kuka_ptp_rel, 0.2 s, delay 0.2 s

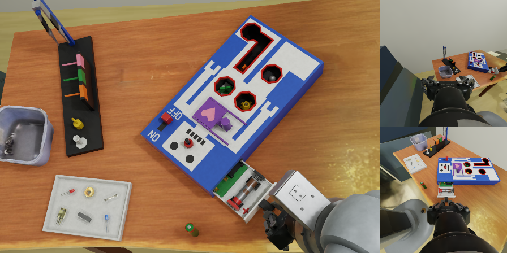R joints -2 25 -83 118 66 -26 12, 338 -148 25, 31 40 -86, 78 -62 0, 14. L joints 128 -71 -73 -136 -27 30 32, 306 332 190, 78 -24 -57, -30 -95 -1, 102. Camera 152 -199 850, 36 21 -91, 8 -98 -19

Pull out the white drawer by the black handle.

R: PTP_REL {A1 1.47, A2 -0.56, A3 -2.01, A4 0.25, A5 -0.14, A6 0.89, A7 -0.18}
R: GRIP(0.0)
